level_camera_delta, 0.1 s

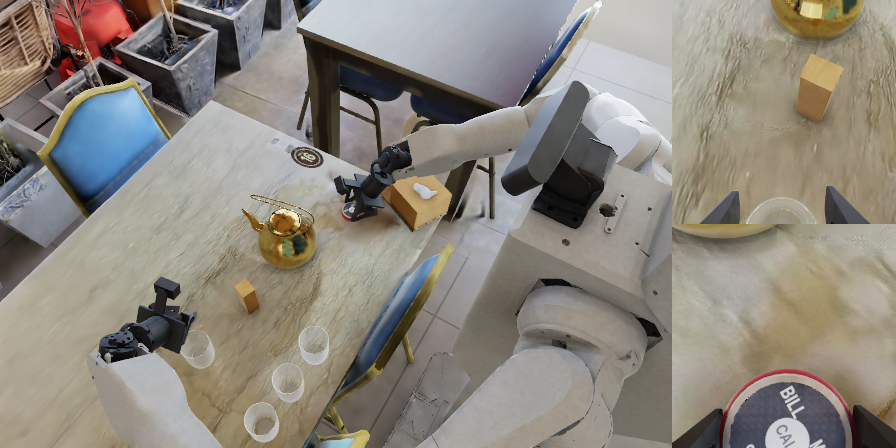R 37 1181 839, -51 85 -10, -22 -2 97, 59. L -323 1013 455, 28 67 68, 93 0 -38, 39. Camera 1236, 0 83 56, 100 1 0

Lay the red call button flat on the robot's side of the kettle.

R498500460499500500474 L500500500500500500501
